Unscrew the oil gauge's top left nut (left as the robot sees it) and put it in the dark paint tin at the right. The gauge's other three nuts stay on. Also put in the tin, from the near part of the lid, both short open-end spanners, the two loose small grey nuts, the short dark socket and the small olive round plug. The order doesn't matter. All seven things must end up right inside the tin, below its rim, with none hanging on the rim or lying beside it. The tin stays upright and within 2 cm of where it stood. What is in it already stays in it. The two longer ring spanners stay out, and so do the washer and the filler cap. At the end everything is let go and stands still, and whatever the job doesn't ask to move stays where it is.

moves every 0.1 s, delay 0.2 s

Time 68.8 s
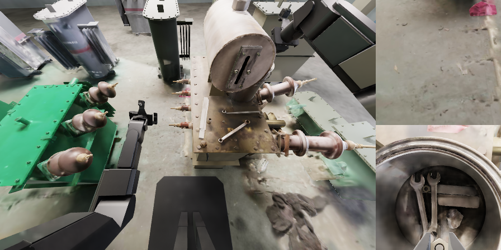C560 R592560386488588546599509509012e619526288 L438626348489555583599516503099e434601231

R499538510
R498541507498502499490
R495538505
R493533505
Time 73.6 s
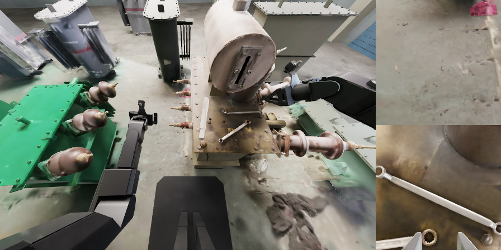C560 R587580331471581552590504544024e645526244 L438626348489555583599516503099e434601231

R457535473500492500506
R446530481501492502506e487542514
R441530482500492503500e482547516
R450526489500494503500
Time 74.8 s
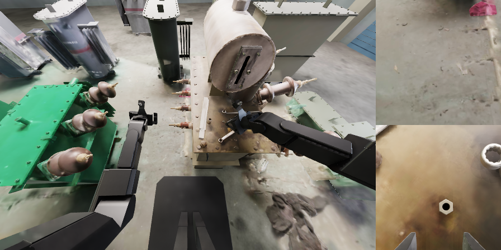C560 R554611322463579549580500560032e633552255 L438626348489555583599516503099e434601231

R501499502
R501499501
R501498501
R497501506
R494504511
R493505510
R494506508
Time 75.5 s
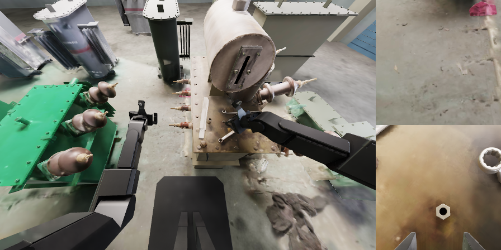C560 R554611323463579549580500560032e632553256 L438626348489555583599516503099e434601231

R497506507
R496506508
R496504505
R498506502
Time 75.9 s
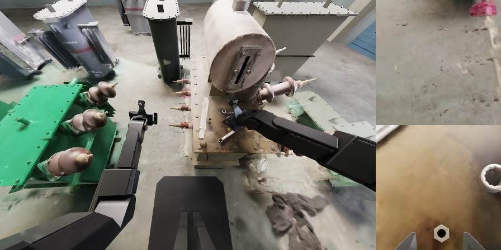C560 R552613327463579549580500560032e630555259 L438626348489555583599516503099e434601231

R500507501
R500509501
R499506499
R499506498
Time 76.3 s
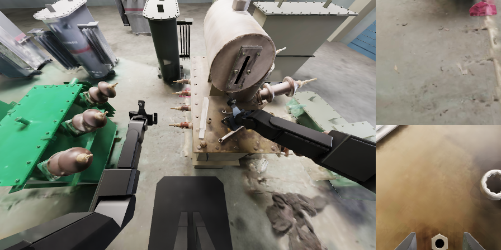C560 R551615328464579549580499560032e629556260 L438626348489555583599516503099e434601231

R499506498
R499506498
R499505498
R499504498
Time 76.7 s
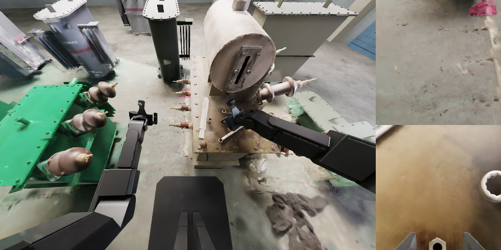C560 R551616329464579550580499560032e628557260 L438626348489555583599516503099e434601231

R499504498
R499503497
R499503497
R499503497
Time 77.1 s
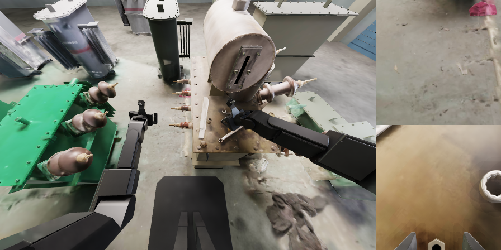C560 R551616329464579550580499560032e628557260 L438626348489555583599516503099e434601231

R499502497
R499501498
hold
hold
R500500500501500501468
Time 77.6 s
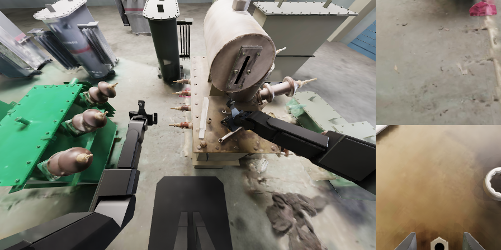C560 R551617328464579549580499560032e628557260 L438626348489555583599516503099e434601231

R500500500501500501468
R501501499500500500482
R501500500500500500489
R501500500500500500489
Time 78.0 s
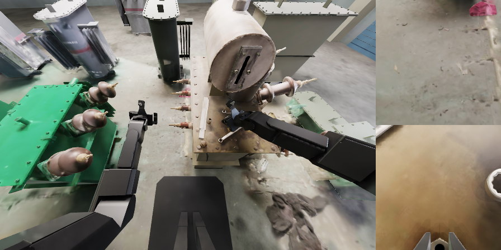C560 R551617328463578550580500560012e628557260 L438626348489555583599516503099e434601231

R501500500500500500489
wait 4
R501492494
R501483488
R502477479
R511472477
R530470482500504499490
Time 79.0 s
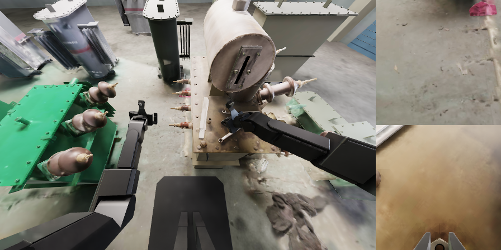C560 R549615324462579548579501561012e629557258 L438626348489555583599516503099e434601231

R541467489499505500490
R554462499501507499490
R558462500501507498490
R555461501500507498490
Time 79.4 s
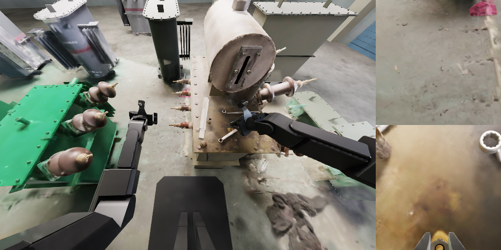C560 R559605317464580548582503557012e637547251 L438626348489555583599516503099e434601231

R553460505499507498490
R547455516500508499490e512465479
R546451527501510498490e507474486
R536450539500513499490
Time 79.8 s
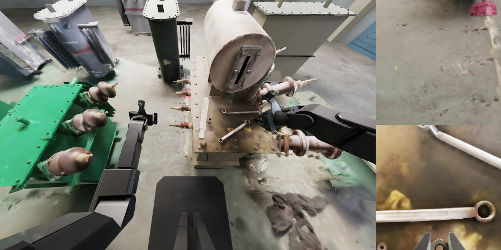C560 R578593316468583546586506550012e645530241 L438626348489555583599516503099e434601231

R532452543499514498490
R519449553501513500490
R506455554500512502490
R499459558500511503490
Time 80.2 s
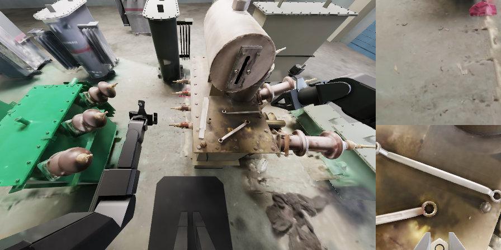C560 R592576327479586546594505535012e645526242 L438626348489555583599516503099e434601231

R503460559500511502490
R505468561499511501490
R504477562499509501490
R501489563498507501490
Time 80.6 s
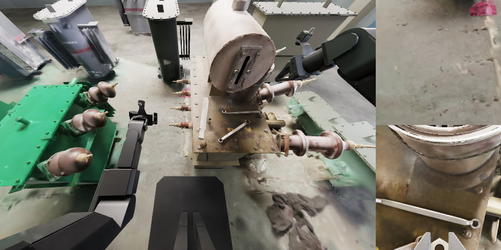C560 R593561347484587546598507521012e639531258 L438626348489555583599516503099e434601231

R502494563498507501490
R502500561498506501490e469484546
R503503560498506501490e467481544
R504511549498506500490
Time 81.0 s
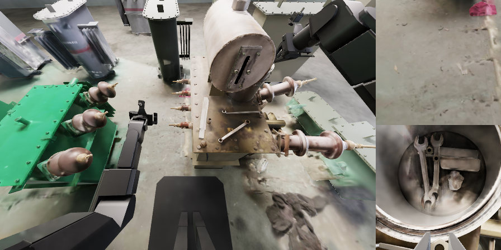C560 R593558370487588545599508513012e629530276 L438626348489555583599516503099e434601231

R501519541499505501490
R498529526499503500490
R498534518498503499490
R495534512
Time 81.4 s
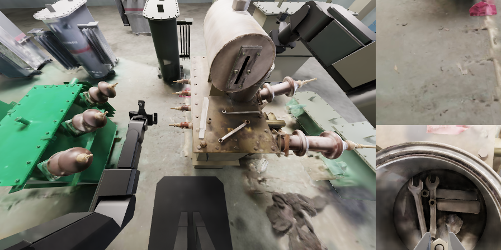C560 R593563388488588545599509509012e618527290 L438626348489555583599516503099e434601231

R493539510
R491538507
R491532507
R491527506
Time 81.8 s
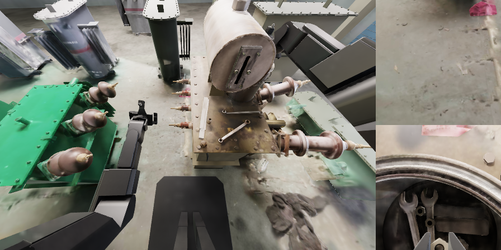C560 R591576393489589545599509507012e611531294 L438626348489555583599516503099e434601231

R491526505
R492526503
R493526501
R495520501
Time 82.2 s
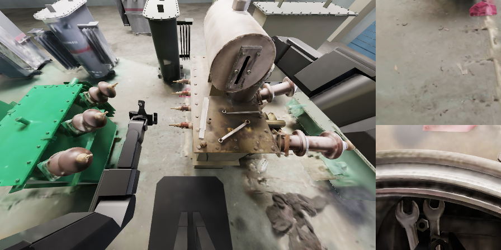C560 R588587395489589545599509507012e606534296 L438626348489555583599516503099e434601231

R495515500
R497506501
R497502502
R498500502501500500514
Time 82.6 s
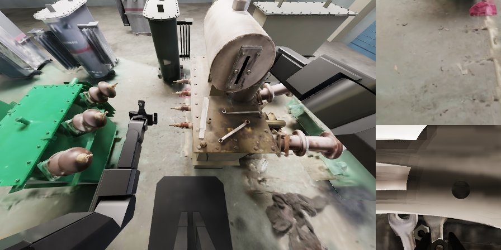C560 R586594394489589544599509507012e604537297 L438626348489555583599516503099e434601231

R497499502501500500514
R496499502500499500512
R497498502
R497497502
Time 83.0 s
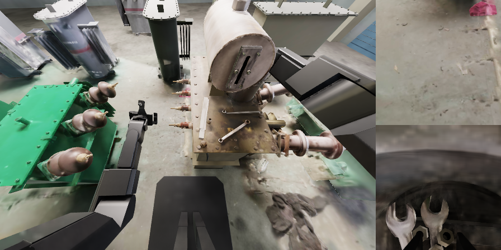C560 R586595394489589544599509507023e604537297 L438626348489555583599516503099e434601231

R498498501
R499498501
R500498501
R500498501
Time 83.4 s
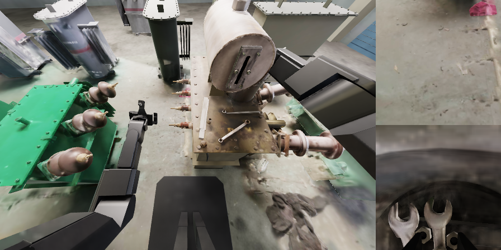C560 R586596394489589544599509507024e603538298 L438626348489555583599516503099e434601231

R499497501
R499498501
hold
hold
hold
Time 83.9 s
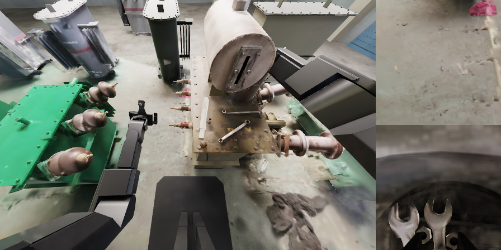C560 R586595395489589544599509507024e603537298 L438626348489555583599516503099e434601231

R503491500
R506482500
R509474501
R513472501
R521471497
R526469493501503500500
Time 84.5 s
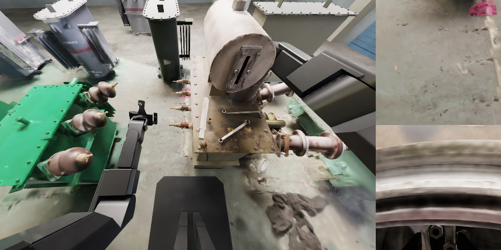C560 R583589395488590543599509510024e604535298 L438626348489555583599516503099e434601231

R524464491502503500500
R520459491
R517451487
R517444482
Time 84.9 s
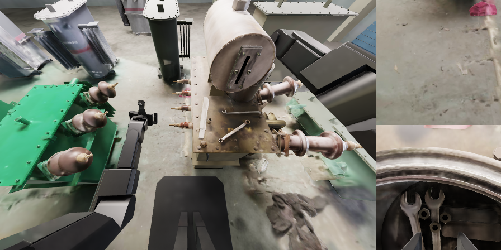C560 R589579392490590542599508508024e610531295 L438626348489555583599516503099e434601231

R517453467503498501500
R515466453503497500500
R512486442502495499500
R506501437500494499500
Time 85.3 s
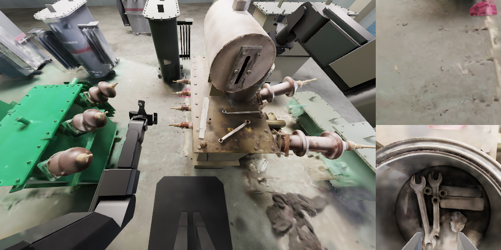C560 R592561384488589543599509509024e619527288 L438626348489555583599516503099e434601231

R503507436500494499500
R502505437501494499500
R504509437501491498500
R503514438501488498500
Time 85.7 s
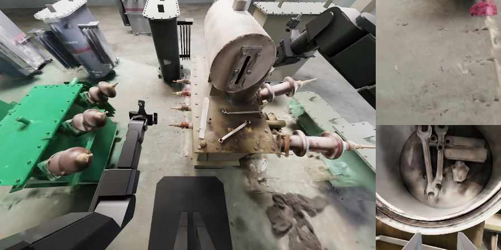C560 R593561361486589542598508516024e633528271 L438626348489555583599516503099e434601231

R503520440500487497500e524485451
R503523441499486496500e520482454
R502529442498485495500
R500535441497484496500
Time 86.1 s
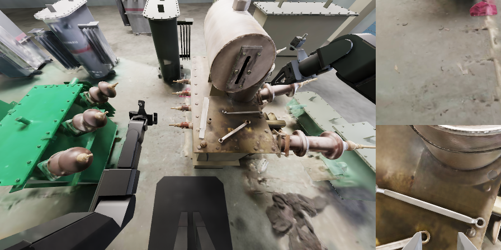C560 R591567340480589542594506533024e642526254 L438626348489555583599516503099e434601231

R491535445497483496500
R486533449497482496500
R470531460498485497500
R463530468498489497500
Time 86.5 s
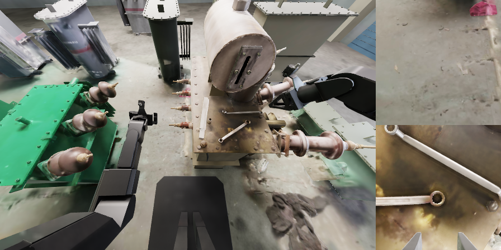C560 R587579321474590536584502554024e646522243 L438626348489555583599516503099e434601231

R448524482498490499506
R436522491498491501506
R433517500499491503506
R439514503499492501500e470549537
